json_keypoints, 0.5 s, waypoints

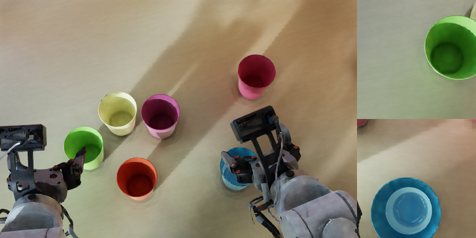R 419 -221 148, 78 8 -63, 12 -99 1, 103. L 500 127 157, 78 -15 -61, -20 -98 -2, 103. Camera 179 -12 1037, 34 -10 -94, -29 -96 0
{"right": {"points": [325.6, -230.7, 223.5, 411.6, -159.8, 147.5, 425.8, -282.1, 149.3]}, "left": {"points": [405.8, 144.8, 229.6, 487.1, 66.4, 155.9, 512.2, 186.9, 158.1]}}

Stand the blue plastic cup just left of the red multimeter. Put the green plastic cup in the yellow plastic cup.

{"right": {"points": [310.9, -213.8, 198.9, 395.8, -143.1, 121.9, 409.3, -264.7, 122.3]}, "left": {"points": [441.7, 87.0, 211.6, 510.6, 9.3, 126.0, 536.8, 128.3, 125.8]}}
